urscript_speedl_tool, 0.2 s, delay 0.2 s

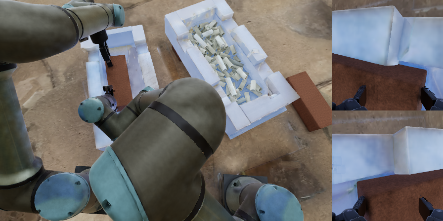R -257 820 322, -6 88 47, -11 -47 87, 80. L -298 827 531, 15 88 -45, -28 48 83, 80. Camera 925, -2 95 31, 100 2 0

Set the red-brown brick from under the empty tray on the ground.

speedl(in_tool([-0.014, 0.005, -0.013, 0.00, 0.00, 0.00]), a=5) # right
rq_move(22) # right
speedl(in_tool([-0.013, -0.009, -0.013, 0.00, 0.00, 0.00]), a=5) # left
rq_move(22) # left
